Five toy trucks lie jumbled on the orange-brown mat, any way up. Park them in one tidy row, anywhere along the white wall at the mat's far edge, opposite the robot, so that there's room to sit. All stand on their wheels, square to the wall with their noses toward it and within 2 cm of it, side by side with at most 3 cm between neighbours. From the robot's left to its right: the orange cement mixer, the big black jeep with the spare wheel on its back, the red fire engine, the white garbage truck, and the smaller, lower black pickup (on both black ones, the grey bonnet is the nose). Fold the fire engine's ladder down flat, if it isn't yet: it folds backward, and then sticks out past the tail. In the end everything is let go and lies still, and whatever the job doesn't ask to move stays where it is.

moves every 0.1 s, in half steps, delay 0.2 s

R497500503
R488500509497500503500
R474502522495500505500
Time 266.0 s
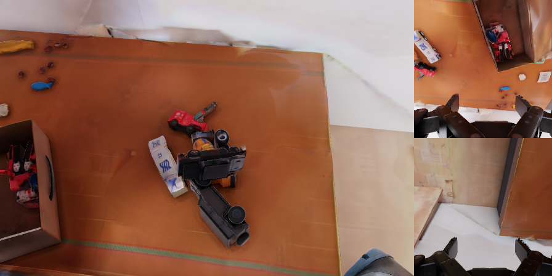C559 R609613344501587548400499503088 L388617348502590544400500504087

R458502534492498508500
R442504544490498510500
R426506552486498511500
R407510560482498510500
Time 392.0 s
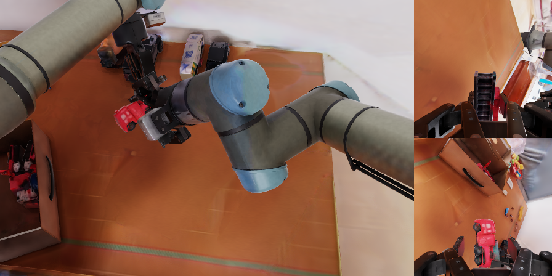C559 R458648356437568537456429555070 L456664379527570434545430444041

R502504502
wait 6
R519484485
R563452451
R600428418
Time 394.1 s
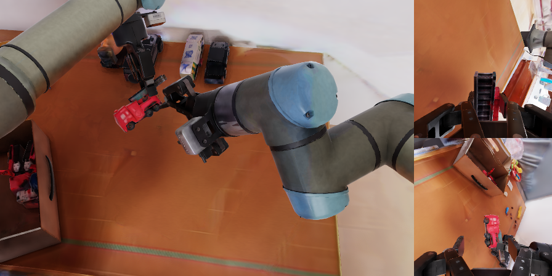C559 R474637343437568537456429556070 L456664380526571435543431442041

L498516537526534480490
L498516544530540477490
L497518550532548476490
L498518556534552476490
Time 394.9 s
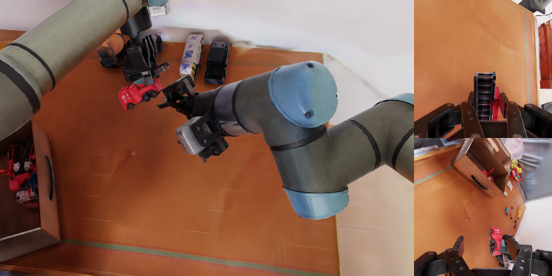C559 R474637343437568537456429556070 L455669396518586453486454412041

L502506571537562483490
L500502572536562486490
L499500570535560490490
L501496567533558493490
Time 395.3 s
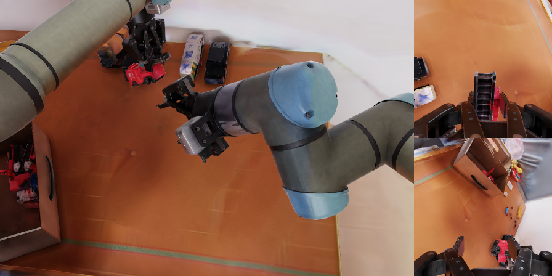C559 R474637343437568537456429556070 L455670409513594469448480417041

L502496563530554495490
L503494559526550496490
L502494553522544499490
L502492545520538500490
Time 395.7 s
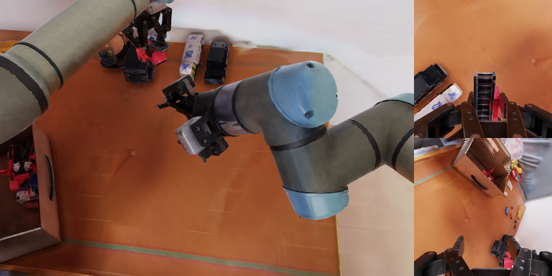C559 R474637343437568537456429556070 L455669421510598485421498439041

L502494536516530500490
L502496526512522499490
L502498516508514500490
L501500506502506502490
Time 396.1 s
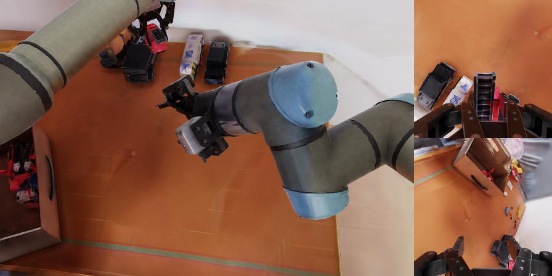C559 R474637343437568537456429556070 L455667429508600495409505459041

hold
hold
L500504500
L500504500
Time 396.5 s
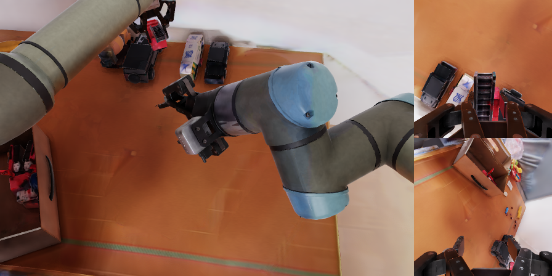C559 R474637343437568537456429556070 L455666430507600497407505463041

hold
L499510506502504500490
L501534522508516500490
L503564542517532502490
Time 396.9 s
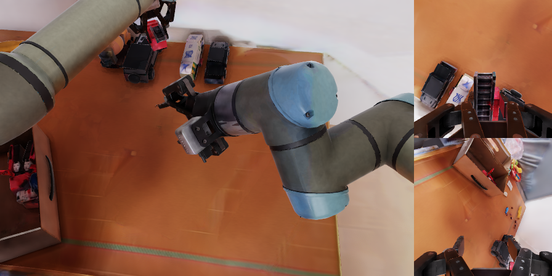C559 R474637343437568537456429556070 L455667430507600497407505463041

L503590557524544505490
L503600561526550508490
L499602558527552510490
L496594548525548511490
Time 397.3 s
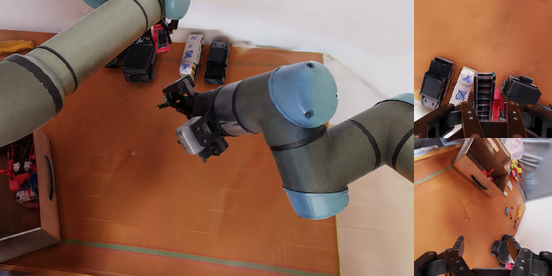C559 R474637343437568537456429556070 L456679438506600507402507484041

L496576536521540510490
L497548521514524507490
L498522511507512503490
L500506502
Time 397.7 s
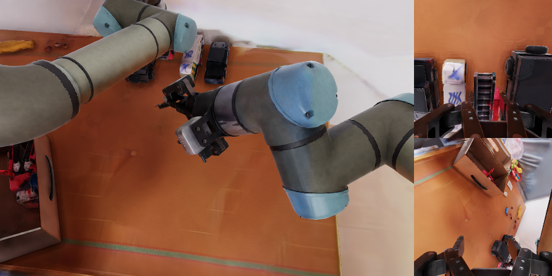C559 R474637343437568537456429556070 L456694447503598520401501513041

hold
hold
hold
L498508502
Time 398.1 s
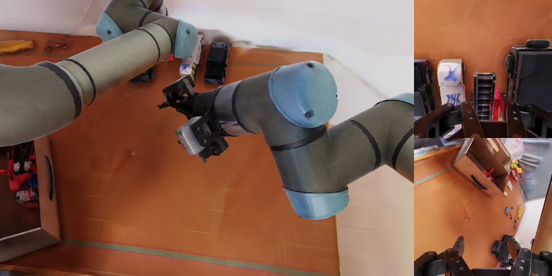C559 R474637343437568537456429556070 L456696447503598522401500516041

L499514506
L500520508
L502516508
L501514506
L499512506
L499510506
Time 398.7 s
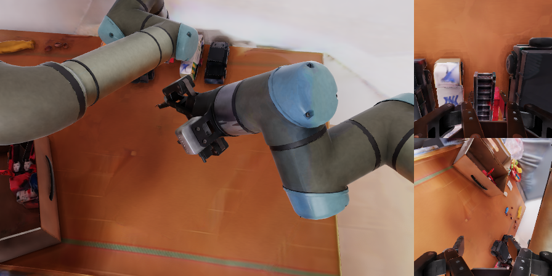C559 R474637343437568537456429556070 L456699448503598522401500516041

L499510506
L501508506
L501508506
L501506504
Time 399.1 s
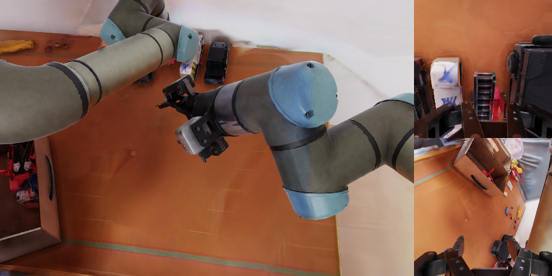C559 R474637343437568537456429556070 L456701449503598522401500516041

L501506504
L499504504
L498506502
L499504504
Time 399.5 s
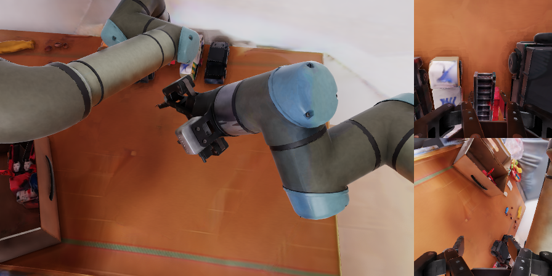C559 R474637343437568537456429556070 L456703450503598522401500516041

L500504502
L500506502
L500504502
L500506502
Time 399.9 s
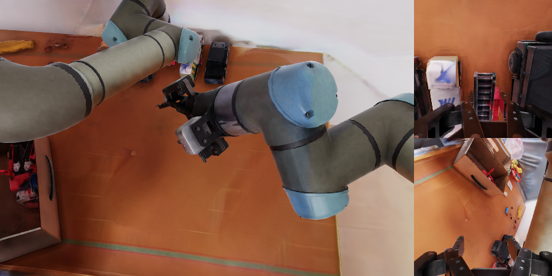C559 R474637343437568537456429556070 L456704450503598522401500516041

L501506504
L501504504
L499504504
L498504502
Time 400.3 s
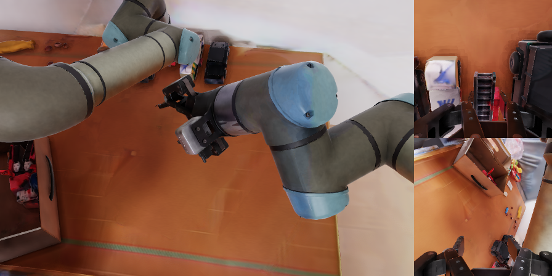C559 R474637343437568537456429556070 L456705450503598522401500516041

L498506502
L500504502
hold
hold
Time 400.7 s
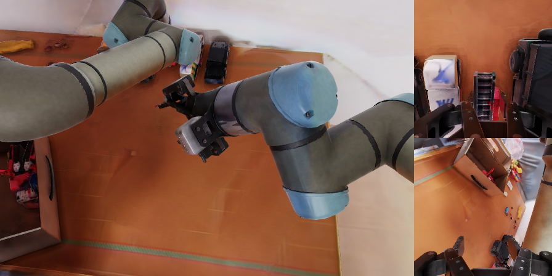C559 R474637343437568537456429556070 L456705451503597522401500516041

hold
hold
L500502500500500500514
L500502498500500500509
L500502498500500500509
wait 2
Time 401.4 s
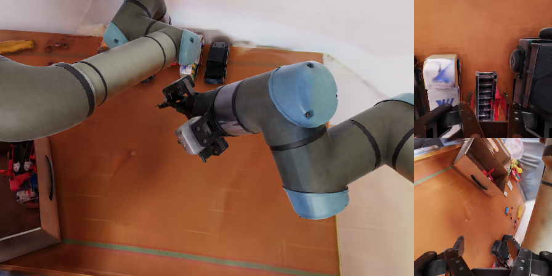C559 R474637343437568537456429556070 L456706451503597522401500516049

hold
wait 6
L499464494
L497428486
L496400484
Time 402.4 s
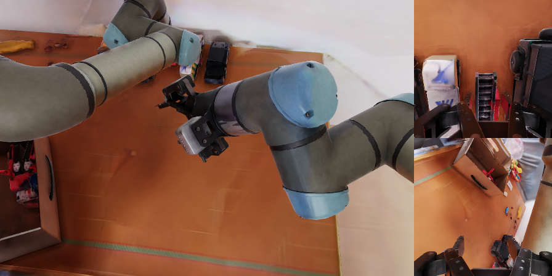C559 R474637343437568537456429556070 L456705451503597522401500516049

L500398490
L501398494
L501400496
L500436498
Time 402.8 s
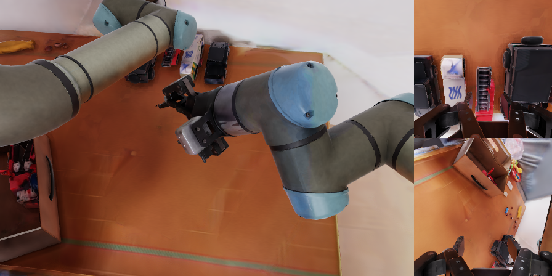C559 R474637343437568537456429556070 L456689448503597522401500516049

L500472500
hold
hold
L500502500498500500460
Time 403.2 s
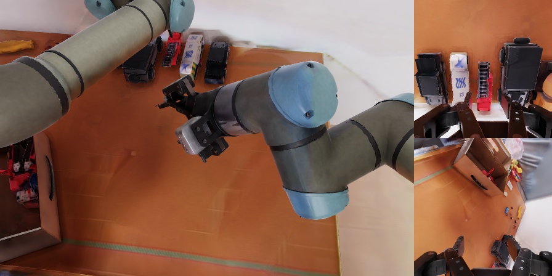C559 R474637343437568537456429556070 L456678448504597522401500516049

L500504500498500500460
L500506502498500500460
L500508502498500500469
L500508502498500500484
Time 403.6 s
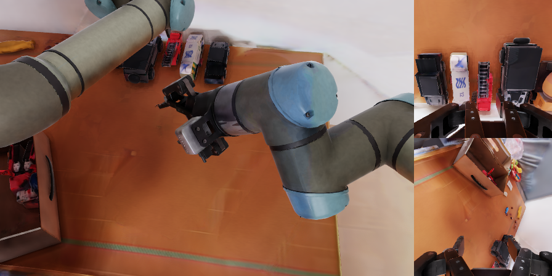C559 R474637343437568537456429556070 L456678448503598522401500516024

L500508502498500500493
L500510502
L500508502
L500508502
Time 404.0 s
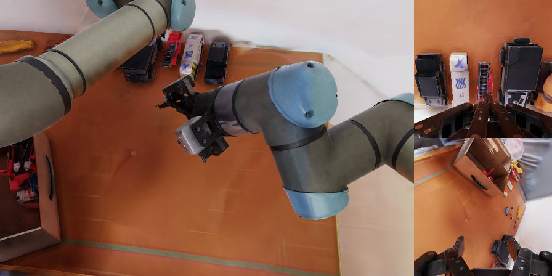C559 R474637343437568537456429556070 L456679448503598521401500516000

L500508502498500500500
L501508504
L500508502
L498508502498500500500
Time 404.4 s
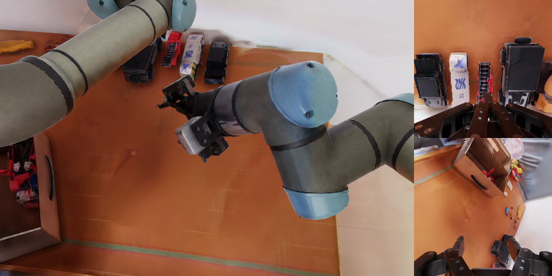C559 R474637343437568537456429556070 L456680449503598520401500516000

L498510502
L498510502496500501500
L500510502
L500508502
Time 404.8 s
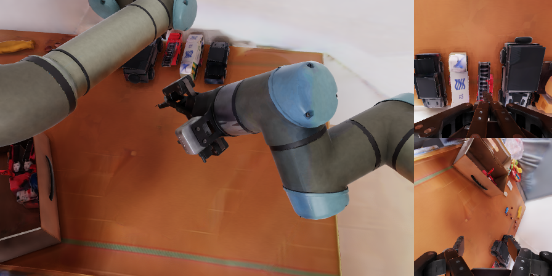C559 R474637343437568537456429556070 L456681449503598519401499516000

L500508500
L500506502
L500508502498498498500
L500508502
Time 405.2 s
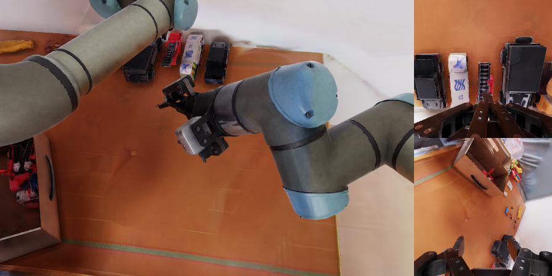C559 R474637343437568537456429556070 L456682449502598519401499516000

L498508502
L498508502498500500500
L498510502
L500510502
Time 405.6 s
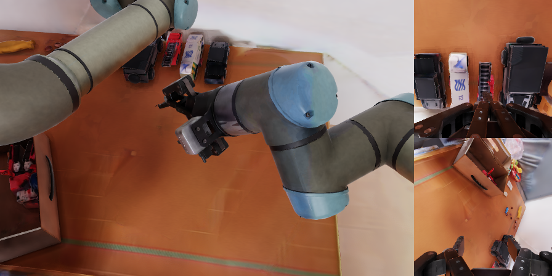C559 R474637343437568537456429556070 L456683450503598518401500515000

L500508502498500500500
L500508502
L498508502496500501500
L498510502
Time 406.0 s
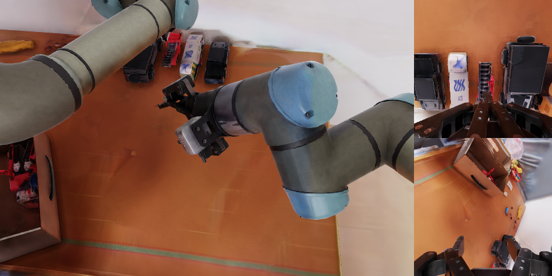C559 R474637343437568537456429556070 L456684450502599517401500515000

L498510502
L500508502
L500508502
L500510502498500500500
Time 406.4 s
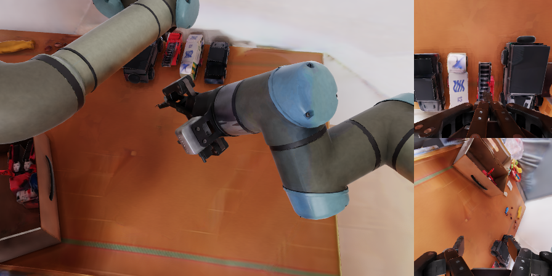C559 R474637343437568537456429556070 L456685450502599516401500515000

L500508502
L500510502
L498506500
L498508502498500500500
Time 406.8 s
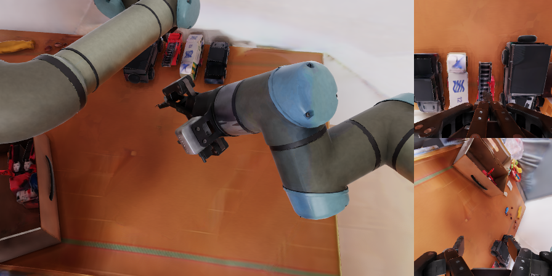C559 R474637343437568537456429556070 L457686451502599515401500515000

L498508502
L500508502496500501500
L500508500
L500508502
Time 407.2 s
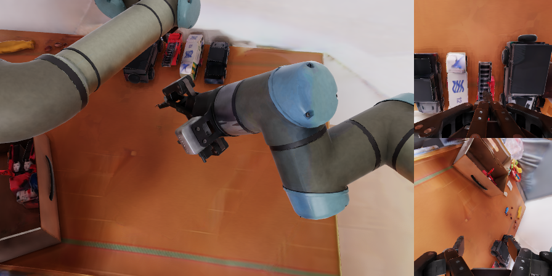C559 R474637343437568537456429556070 L457686451502599514401499515000

L498510502
L498510502498500498500
L498508502
L500508502
